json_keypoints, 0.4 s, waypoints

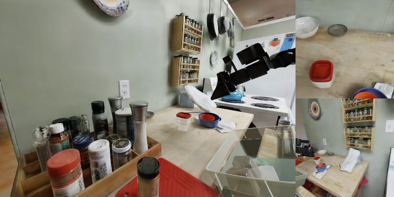R 325 90 181, 86 16 -48, 17 -98 -1, 72. Camera 130 688 289, 74 -64 -20, -66 -75 -1
{"arm": {"points": [221.7, 70.9, 238.2, 317.4, 135.0, 180.9, 333.4, 44.0, 180.4]}}

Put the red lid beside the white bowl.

{"arm": {"points": [216.8, 122.7, 157.3, 314.5, 194.9, 115.1, 336.6, 105.1, 113.9]}}
